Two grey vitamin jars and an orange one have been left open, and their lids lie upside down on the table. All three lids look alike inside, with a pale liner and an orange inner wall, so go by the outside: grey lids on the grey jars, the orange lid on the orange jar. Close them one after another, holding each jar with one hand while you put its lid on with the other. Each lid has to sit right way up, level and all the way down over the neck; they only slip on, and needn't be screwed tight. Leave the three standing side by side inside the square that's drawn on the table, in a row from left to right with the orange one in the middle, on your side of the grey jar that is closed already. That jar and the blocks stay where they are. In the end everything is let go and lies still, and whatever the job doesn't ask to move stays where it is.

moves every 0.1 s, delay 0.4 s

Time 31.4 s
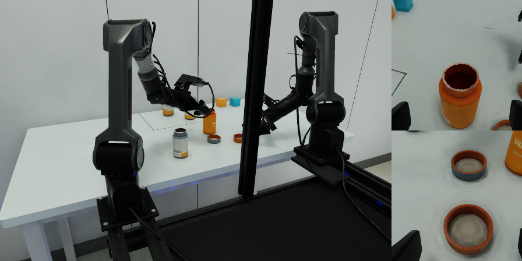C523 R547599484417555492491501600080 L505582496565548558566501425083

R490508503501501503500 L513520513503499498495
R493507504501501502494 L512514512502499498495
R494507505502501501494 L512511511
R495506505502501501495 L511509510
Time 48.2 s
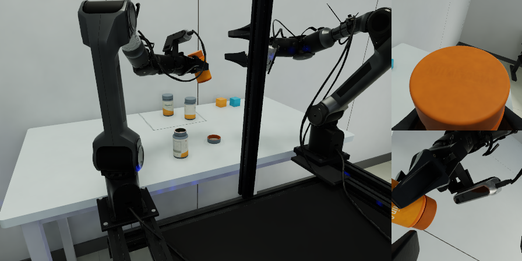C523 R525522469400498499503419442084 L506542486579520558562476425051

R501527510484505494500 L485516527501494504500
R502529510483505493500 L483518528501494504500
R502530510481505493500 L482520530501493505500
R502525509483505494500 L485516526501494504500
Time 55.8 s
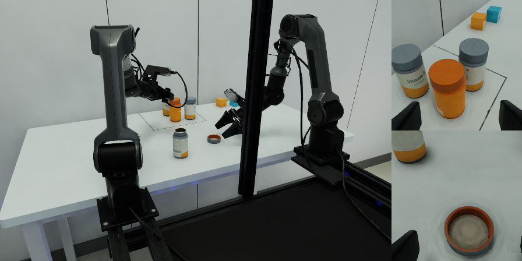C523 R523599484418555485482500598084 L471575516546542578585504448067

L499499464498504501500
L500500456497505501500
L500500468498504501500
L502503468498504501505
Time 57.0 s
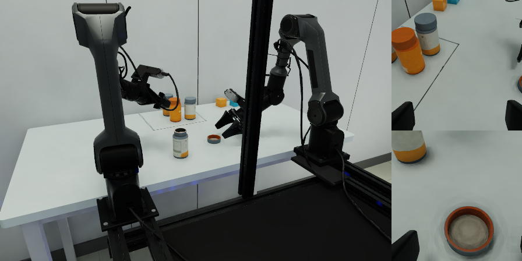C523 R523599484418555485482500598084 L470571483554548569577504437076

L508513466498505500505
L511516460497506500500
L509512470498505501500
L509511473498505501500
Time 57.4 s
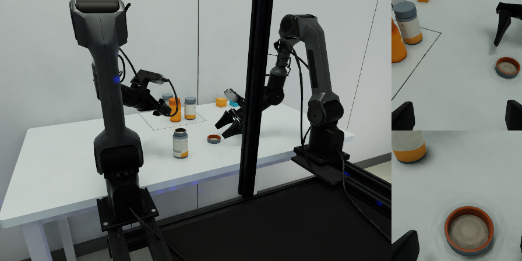C523 R523599484418555485482500598084 L472574472557550565574504433077

L508511475498504500500
L508511475498504500500
L508510478498504500500
L507509482499504500500
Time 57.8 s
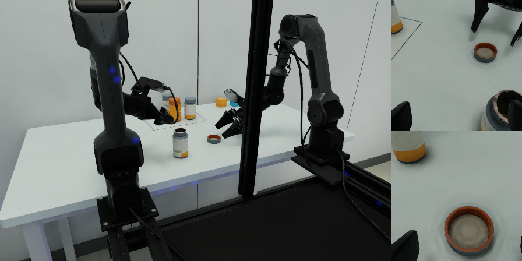C523 R523599484418555485482500598084 L474577461560552561570503429081

L505507485499503500500
L505506487
L505505488499502499500
L505505489498502499500
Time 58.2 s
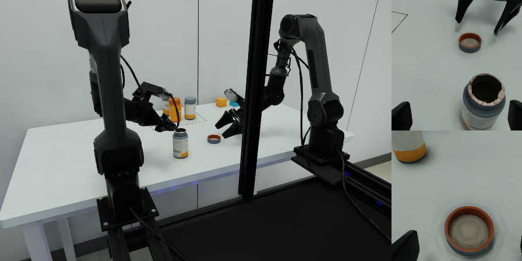C523 R523599484418555485482500598084 L476580454561554558568502426081

L504505490498502499500
L504505489
L504504491
L503502493
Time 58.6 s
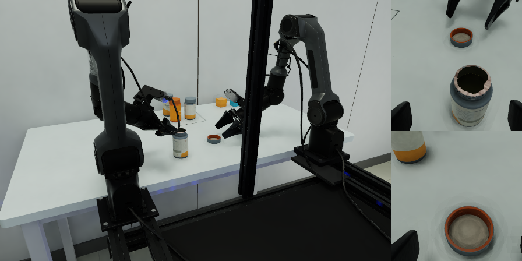C523 R523599484418555485482500598084 L478582451562554557566503425081

L503501496
L502501496
L502502496
L502502497
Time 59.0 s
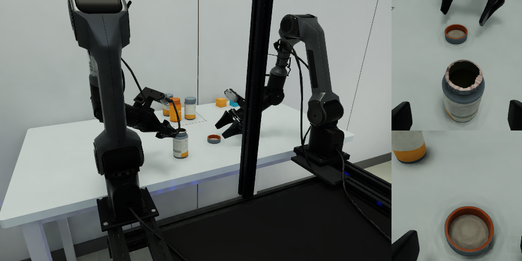C523 R523599484418555485482500598084 L478583449563555555565502424081

L502501497
L501501498
hold
hold
hold
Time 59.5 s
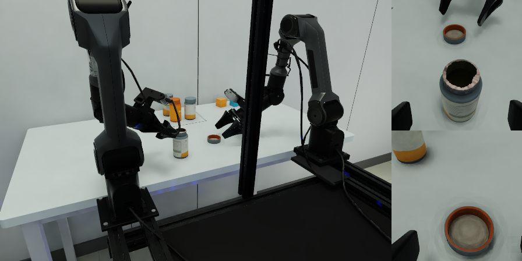C523 R523599484418555485482500598084 L478583448563555555565501424081

hold
R499500499 L502504501500501499500
R497501499499500502500 L504508502501502498500
R492503499499500504496 L507516505503502496500
R488505499499500506500 L510521510504501494500
R487508500500500506494 L513524513504499495495
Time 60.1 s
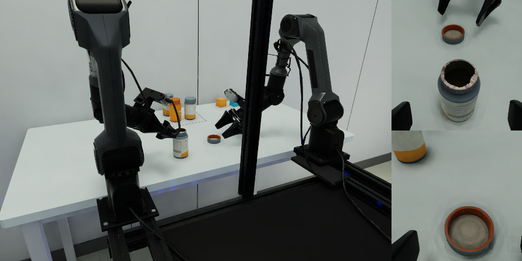C523 R523599484418555485482501598084 L479583448564555555565501424081

R487508501501500506500 L513523515504499498495
R488507503502500504500 L510519513503498499500
R490506504502501503495 L509515511
R492506504502501502495 L509511510
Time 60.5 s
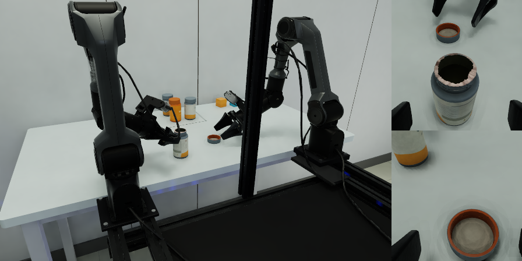C523 R521600483416551483482503598080 L481589449568551554563499422080

R494506503 L509509510502499501500
R494505503 L507507510
R495504503 L506505510
R495503504 L504503509
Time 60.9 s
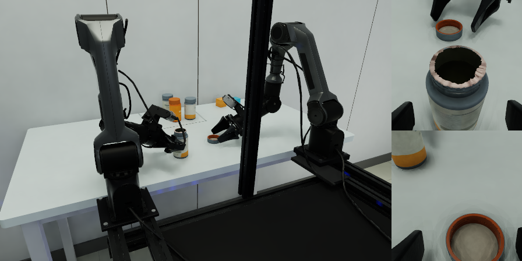C523 R519603483414549483482503598075 L485596452568549555564499423076

R495503503 L505503508501500501495
R495503503 L506503508501500501495
R496503503 L507503508
R496502504 L504502507
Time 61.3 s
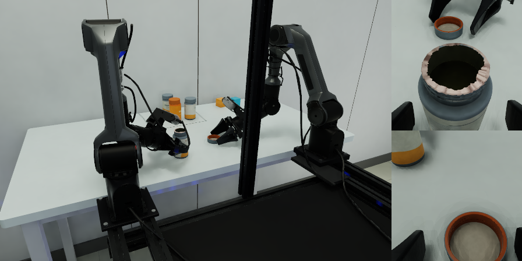C523 R518605483414548484483503598074 L487599454567549556564500423076

R496501503 L502501505
R496500503502499501494 L501500504501500500494
R497500503502499501494 L501500504501500500494
R497500503502500501488 L501499504501500500488
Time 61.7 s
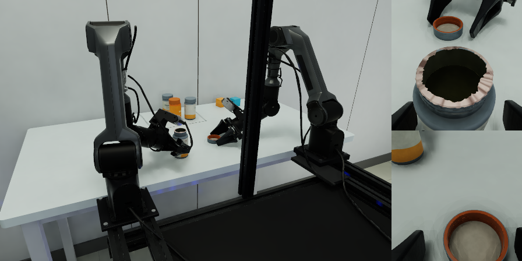C523 R518606482414548484483503598074 L489600455567549556564500423072

R498500502501500501488 L501499504501500500488
R498500501501500501488 L500499503501500500488
R499499501500500501488 L500499502501500500488
R499500501500500500488 L500500501500500500488
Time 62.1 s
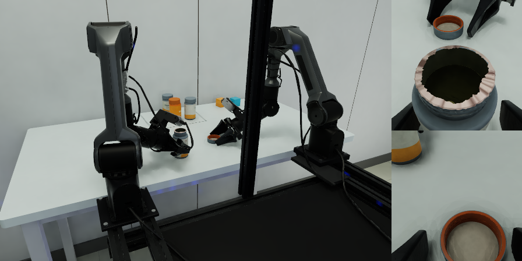C523 R517606483414548484483502598066 L489600455567549556564500423064

R500500500500500500488 L500500500500500500488
R500500500500500500488 L500500500500500500494
R501500500500500500494 L500500500500500500494
R501500500500500500494 L500500500500500500494
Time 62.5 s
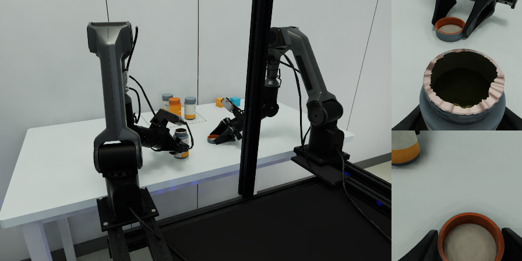C523 R517606483413547484482501598050 L489600456567549556564501423050

R500500500500500500494 L500500500500500500504
R500500499500500500504
hold
hold
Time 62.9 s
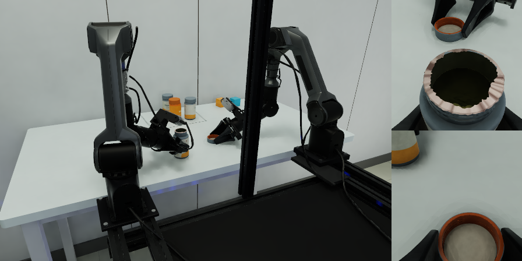C523 R517606483413547484482500598049 L489600456567549556564501423050

R500496500 L500497500
R500493500501500500500 L500494501
R500483502506499502500 L503484504500501498500
R499475503511498503500 L505475506500501497500
R500470504516496505500 L509466510500502495500
R501468503520495505500 L512461512500503494500
R502467502522494506500 L513458513500503493500
R503466501523494506500 L513457513499502493500
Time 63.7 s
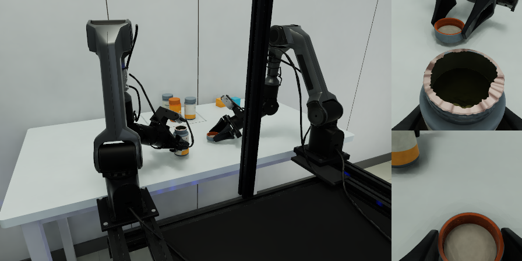C523 R516603484412546486482496598049 L490597457567547557565500424050

R503467500523494506500 L514457512499502493500
R504467499522495506500 L514456512499502493500
R505467499522495506500 L514456510499502493500
R506467499522495506500 L514455509499502493500
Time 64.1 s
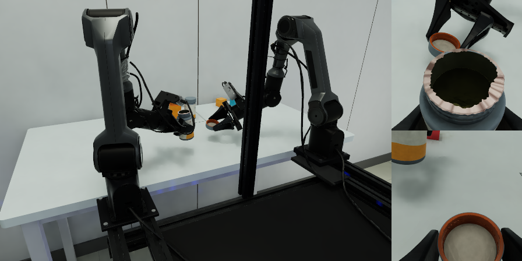C523 R515591486409541491478473594049 L494584462572541556562496422050

R505467499523495506500 L515455506499503494500
R505467499523495506500 L516455505499503494500
R504466499523495507500 L517455502498504494500
R504466498522495507500 L518455500498504494500
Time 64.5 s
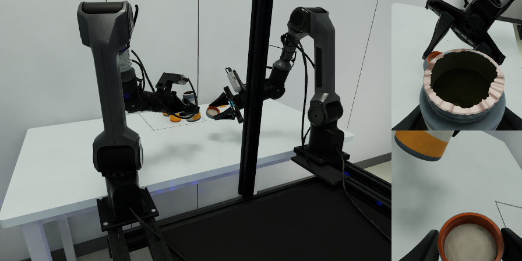C523 R516579486407536495476449582049 L499569466578534553559491420050

R504465498522495507500 L519455497498504494500
R503465498522496507500 L520455494498504494500
R502464499523496508500 L520455491498505494500
R501463500523496508500 L520456489499505495500
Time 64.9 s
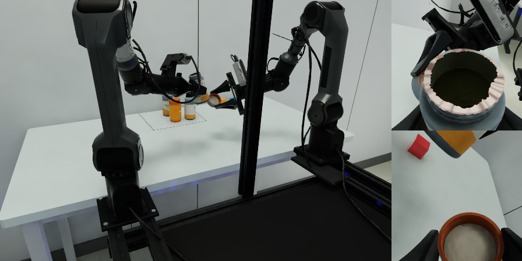C523 R516568485404529498476427564049 L505554468583527549554485417050

R500461501524496508500 L521457485499506495500
R500461500524496508500 L521457482499506495500
R499460500524496508500 L520459480499506496500
R499460499523497508500 L519461478499506496500
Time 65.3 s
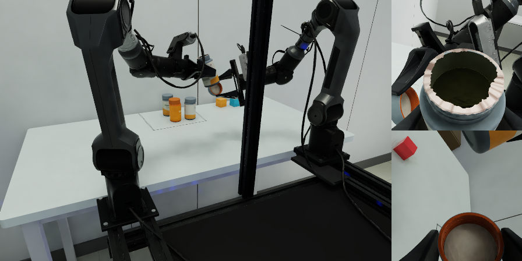C523 R517557484402522499480412543049 L513540465588522542547479414050

R499460498523497508500 L514469482499504497500
R499460497523497508500 L509476486499503498500
R498460495523497508500 L504485493
R498460493524496508500 L500491497
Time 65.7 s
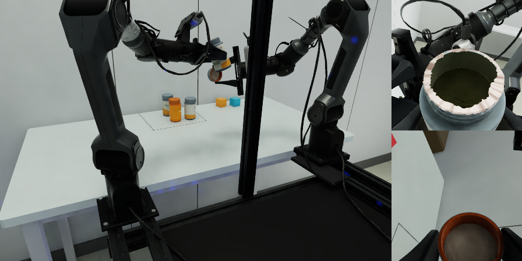C523 R517545484401513498487402517049 L521528459592518534538475411050

R497460491524496508500 L499494499
R497460488523496508500 L499494500
R497461486523496508500 L498494500
R498462484523497508500 L498494500
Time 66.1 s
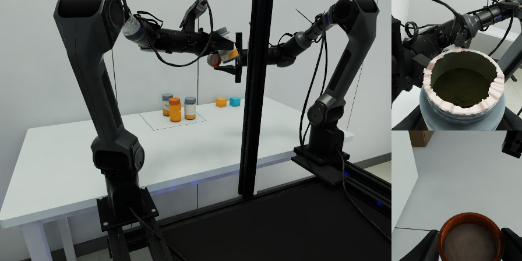C523 R516532483400504497496400491049 L524522455594517530533473410050

R498463482523497508500 L499495500
R498465480523497508500 L499497501
R498467479523497507500 L499498501
R499470477524497507500
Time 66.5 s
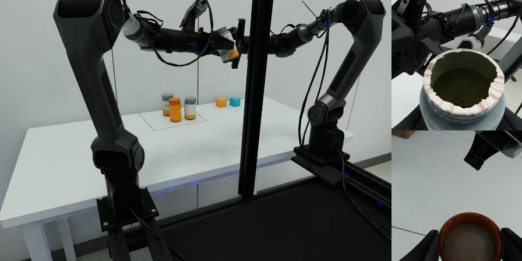C523 R515520480400497493506406465049 L524521455594517529533473410050

R500473475524498507500
R500477475522499507500 L499501502
R500484483516500505500
R501489486513500504500
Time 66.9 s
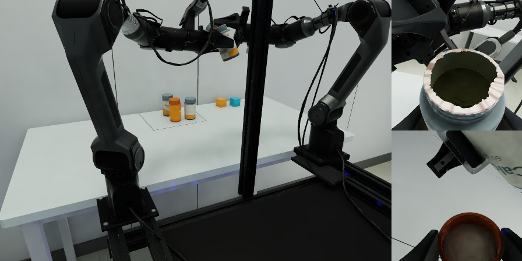C523 R514509472402490485516419443049 L524520455594516530533473409050

R502492487512500503500
R502492486512501503500
R502493488510501503500
R502497491508501502500
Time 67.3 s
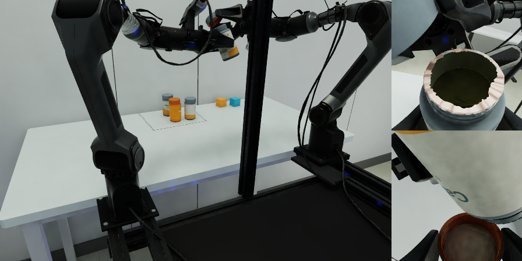C523 R514503464403488478524435428049 L524520454594516530533473409050

R501500494506501501500
R501503495505502501500
R501505495505502500500
R501506497503502500500
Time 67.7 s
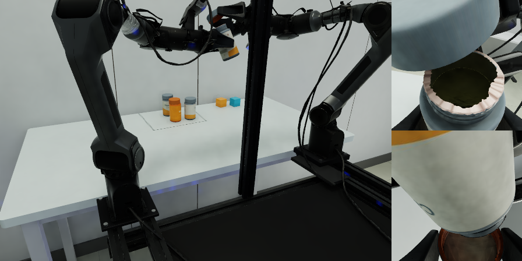C523 R514501459404487475528445421049 L524520454594516530533473409050

R501505500
R501504501
R501501502
R501499502
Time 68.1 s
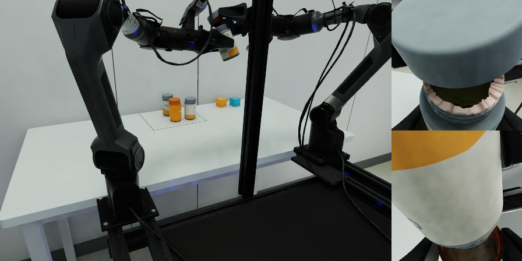C523 R515502456405487473530451418049 L524520454594516530533473409050

R500498503
R500498503
R500498503
R500498503
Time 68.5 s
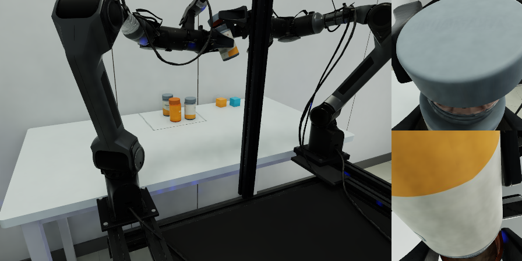C523 R515504455405488473530452417049 L524520455594516530533473410050

hold
hold
hold
hold
hold
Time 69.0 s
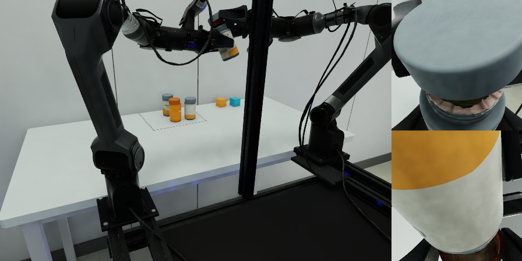C523 R515503456404487474529452417049 L524520455594516530533473410050

R499502500
R498503500
R498506500499500500500
R497509500
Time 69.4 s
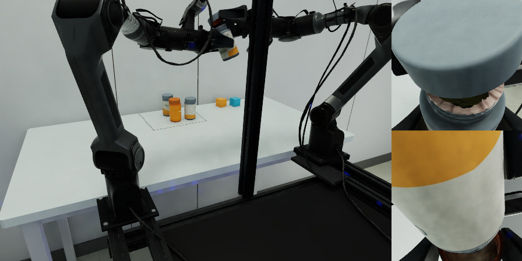C523 R515503456404487475528452417049 L524520455594516530533473410050

R498510500
R500510499
R501508498
R501505496502500501500
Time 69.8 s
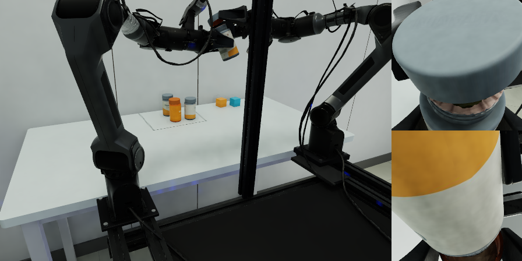C523 R515504456404487475528451418049 L524520455594516530533473410050

R502503496508501503500
R502503496514501504500
R503503496518502505500
R503504496520502505500
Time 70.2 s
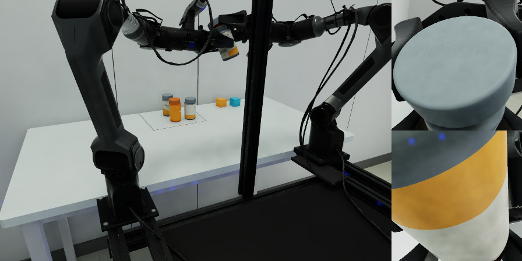C523 R515506455404487475528450418049 L524520455594516530533473410050

R504505497515501504500
R505506498510500503500
R504505497506499502500
R504504498504500501500
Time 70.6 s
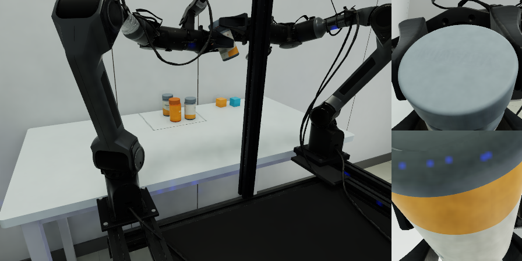C523 R515507455404487476527462411049 L524520455594516530533473409050

R504504499503500501500
R503504499
R503503499
R502502499
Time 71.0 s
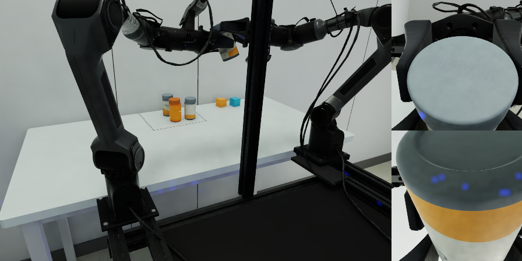C523 R516509454404487476527471408049 L524520455594516530533474409050

R502502499
R502502499
R502502499
R502502500
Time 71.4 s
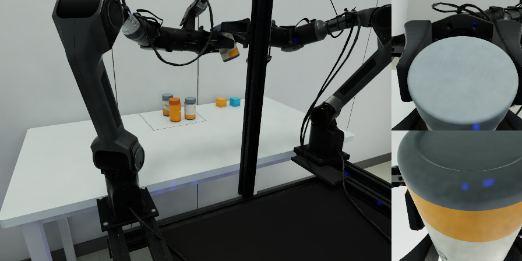C523 R517509454404486476527472408049 L524520454594516529533474409050

R501502500
R501502500
R501502500
R500502500
R500502500
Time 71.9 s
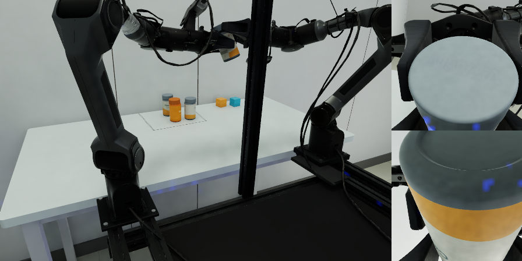C523 R517509454404486475528472408049 L525520454594516529532474409050

R500502500
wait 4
R500502500500500499527
R500502500500500499527
R499500499500499500517 L502500498
R499498500 L505502496
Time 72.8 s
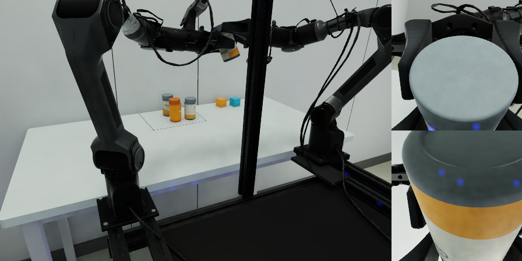C523 R517509454404486475528473408049 L525520454594516529532474409050

R499497500 L505502496
R499497500 L504502497
R499498501 L503502498
R501496504499501500500 L499505498
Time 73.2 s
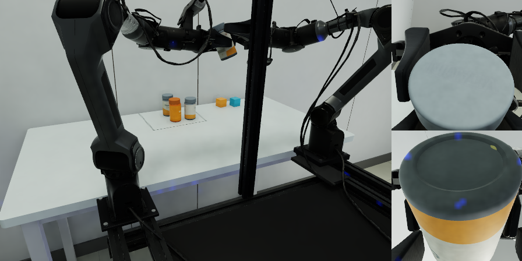C523 R517511454404487475527475407075 L523520456593516532535473410050

R503493507 L496507497
R508487516500505500509 L489515505500497501500
R513482523503509501509 L482521513500495501500
R516480525505511502505 L479522523499492501500
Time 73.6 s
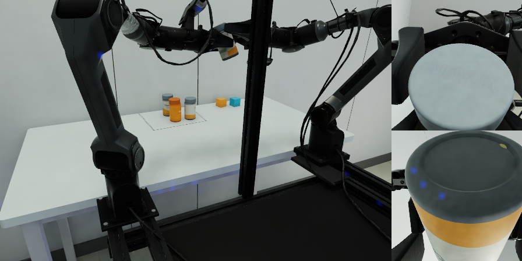C523 R518511454404487475528475407076 L524520455594516531534473410050

R516480523506512503500 L480522530499492502500
R516481522507512503500 L480522534498491502500
R511487514505508502500 L485517525499493502500
R509490510504506502500 L484515527500493502500
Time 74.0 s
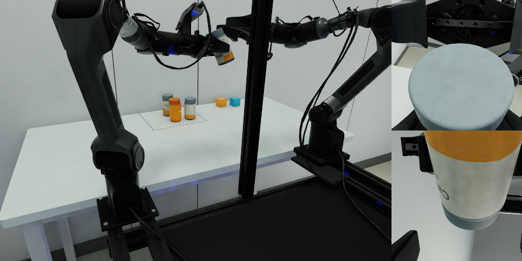C523 R520506460403486482521476405084 L520524457592517535538474411050

R508491507504506502500 L482516531500492502500
R508490508504507502500 L478519536500490503500
R506491506504505501500 L482515529500492503500
R504493505502504501500 L481515528500492503500
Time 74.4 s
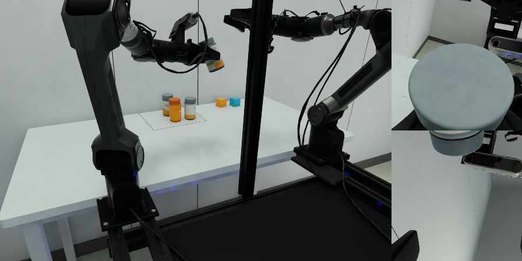C523 R524501468402484493510482402084 L515531466588520542546473415050

R503496504502503500500 L479516530501492503500
R502497502 L476519534501491504500
R502498502 L480516527501493503500
R501498500 L479517526500493503500
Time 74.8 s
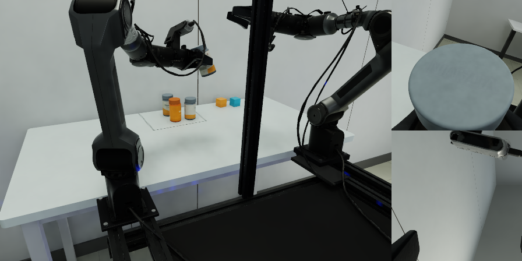C523 R526499470402483498505485401084 L509536475584523550555474420050

L478518527500493504500
L475521531501492504500
L479517524501493503500
L478518524501493504500
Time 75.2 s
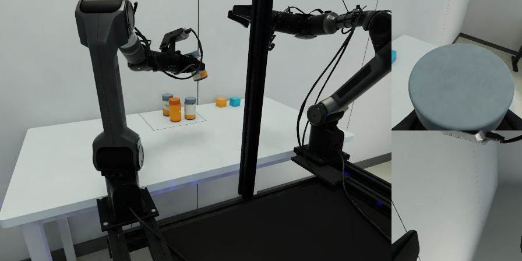C523 R527499471402482499504486401084 L503542484578526557562477425050

L476519526501493504500
L473522529500493505500
L478517522500494504500
L477519521500494504500
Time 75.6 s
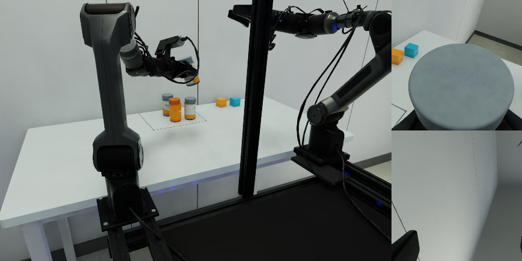C523 R527498470402483499504487401084 L496548493572529563569479430050

L476521522501494505500
L473525525501493505500
L478519520500494504500
L477520520500495504500
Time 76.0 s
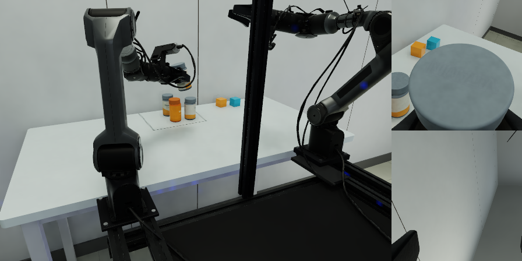C523 R527498470402483499503487401084 L489555500566533568574482436050

L475522521500495505500
L473526523500494506500
L478521518500495505500
L478522518500495505500
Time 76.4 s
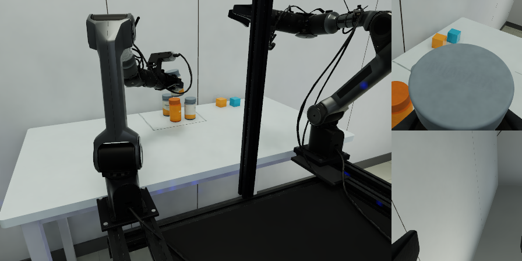C523 R527498470402483499503487401084 L482562507560536572579486441050

L477525519500495505500
L475529521500495506500
L480523516500496504500
L481524517499496504500
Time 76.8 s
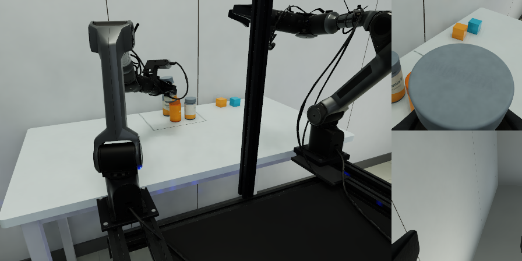C523 R527498470402483499503487401084 L475570514553540575583490446050

L481527519500496504500
L481530521500496505500
L484525516500497504500
L488522514499497504500
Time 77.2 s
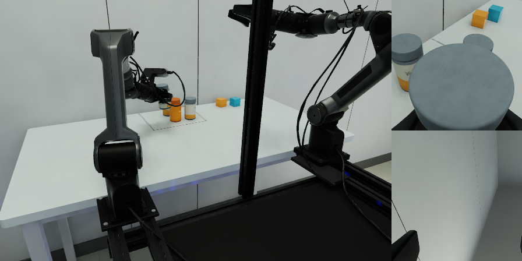C523 R527498470402483499503487401084 L469579519547544577586494450050

L492519513500498503500
L494518513
L497517511500499502500
L498514509
